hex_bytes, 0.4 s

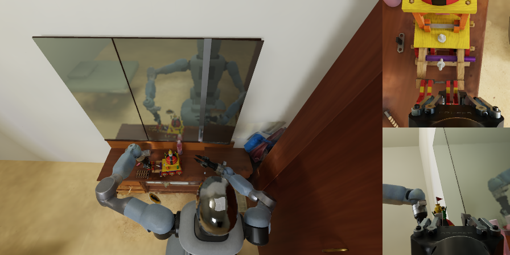R 35 1099 640, -90 -32 32, 26 21 94, 35. L -354 1235 617, 22 98 3, 12 0 -99, 21. Camera 1340, 0 75 66, 100 0 0

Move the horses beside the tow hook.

800800800800800800A6489B8007A97F472C80AFFF
